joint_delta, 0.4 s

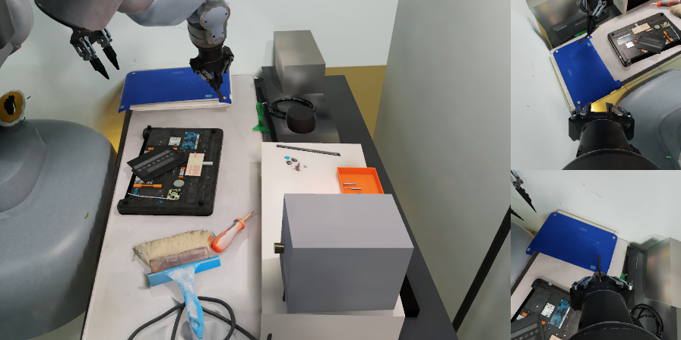R joints -2 78 -68 73 16 -28 -33, 414 160 75, 4 43 -90, 93 31 19, 6. L joints 113 -82 -38 -127 29 41 33, 165 248 82, 36 -6 -93, -46 -88 -12, 40. Camera 434 -839 656, 5 77 -64, 100 -7 0

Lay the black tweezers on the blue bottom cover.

R467539508498499464547494 L500500500500500500500501
